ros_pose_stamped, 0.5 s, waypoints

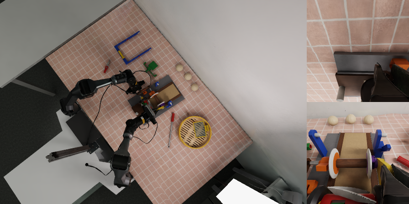R 447 -88 97, 86 -8 -50, -9 -100 0, 8. L 425 100 56, -3 -28 -96, 100 -10 0, 19. Camera 341 -178 1400, 9 11 -99, 78 -63 0
right_pose: {position: {x: 0.4475, y: -0.0875, z: 0.0966}, orientation: {x: 0.866, y: -0.038, z: 0.499, w: 0.024}}
right_gripper: {position: 0.0079}
left_pose: {position: {x: 0.4252, y: 0.0999, z: 0.0557}, orientation: {x: 0.733, y: 0.665, z: -0.108, w: 0.095}}
left_gripper: {position: 0.0194}

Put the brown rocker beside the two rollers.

right_pose: {position: {x: 0.4476, y: -0.0874, z: 0.0966}, orientation: {x: 0.866, y: -0.038, z: 0.499, w: 0.023}}
right_gripper: {position: 0.0000}
left_pose: {position: {x: 0.4254, y: 0.0936, z: 0.0555}, orientation: {x: 0.733, y: 0.665, z: -0.105, w: 0.097}}
left_gripper: {position: 0.0000}
